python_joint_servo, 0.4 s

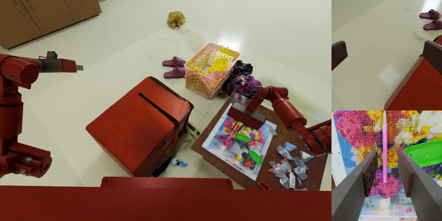R joints 155 -78 -131 -15 44 76 33, 562 -391 52, 0 1 -100, -59 -81 -1, 24. L joints -119 -82 107 -116 0 96 -20, 646 419 407, 75 2 -66, 3 -100 0, 94. Torso joints 229. Base. Camera 113 -5 841, 59 2 -81, 2 -100 -1
right.servo_j([2.701, -1.356, -2.292, -0.261, 0.762, 1.324, 0.584])
right.gripper.move(0.024)
left.servo_j([-2.085, -1.439, 1.867, -2.017, -0.004, 1.668, -0.342])
left.gripper.move(0.094)
torso.move(0.229)
base.move(0.000, 0.000, 0.000)

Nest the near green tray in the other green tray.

right.servo_j([2.689, -1.340, -2.269, -0.300, 0.739, 1.344, 0.593])
base.move(0.000, 0.000, -0.001)
